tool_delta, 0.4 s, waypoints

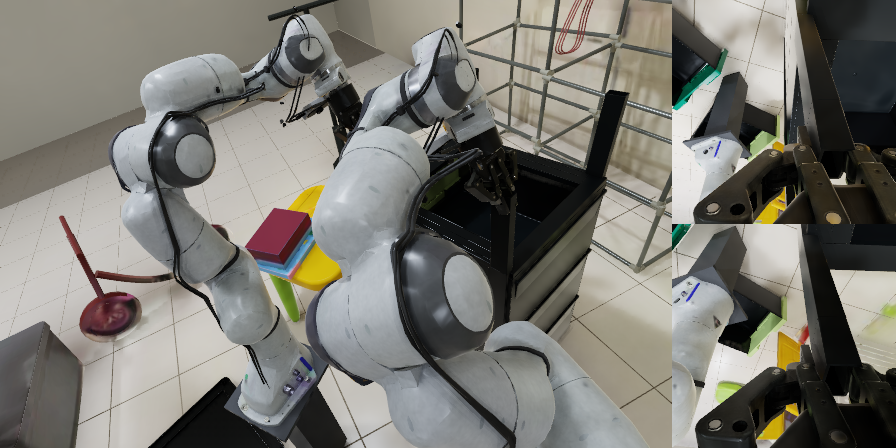R 207 558 607, 29 89 -35, 75 1 66, 23. L -41 553 905, 31 88 -35, 74 0 67, 24. Camera 1455, -16 65 74, 97 23 0

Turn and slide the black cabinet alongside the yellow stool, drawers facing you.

R473552504486500483477 L467438513494499484476
